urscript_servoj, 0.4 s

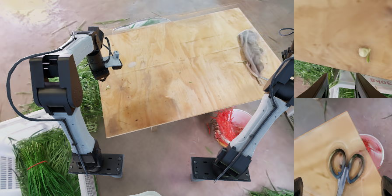R joints -34 144 140 -79 18 66, 396 -568 573, -8 -33 -94, -98 18 1, 88. L joints 1 110 83 -58 -5 63, 375 262 554, 7 9 -99, -88 -47 -11, 31. Camera -87 3 1220, 47 6 -88, 4 -100 -4
servoj([-0.5906, 2.5145, 2.4439, -1.3748, 0.3171, 1.1432]) # right
rq_move(28) # right
servoj([0.0260, 1.9256, 1.4478, -1.0162, -0.0838, 1.1024]) # left
rq_move(174) # left

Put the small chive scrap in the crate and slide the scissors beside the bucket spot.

servoj([-0.5906, 2.5145, 2.4439, -1.3748, 0.3182, 1.1432]) # right
servoj([0.0251, 1.9326, 1.4799, -1.1368, -0.0019, 1.0905]) # left
rq_move(173) # left
